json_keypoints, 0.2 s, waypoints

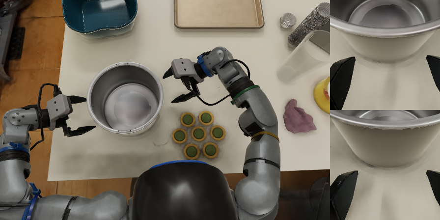R 324 -16 74, -18 79 -59, 98 20 -2, 81. L 265 231 84, 21 -78 -59, -97 -25 -1, 82. Camera 79 24 665, 29 -3 -96, -10 -100 0
{"right": {"points": [345.0, -110.7, 144.3, 274.3, -26.3, 74.8, 373.3, -5.6, 72.8]}, "left": {"points": [240.0, 324.6, 155.0, 215.6, 218.3, 83.7, 314.2, 243.4, 85.1]}}

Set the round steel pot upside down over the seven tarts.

{"right": {"points": [344.9, -110.7, 143.9, 273.9, -26.2, 74.6, 373.6, -5.5, 72.5]}, "left": {"points": [228.8, 336.0, 146.9, 208.8, 228.2, 76.5, 305.8, 259.1, 75.2]}}
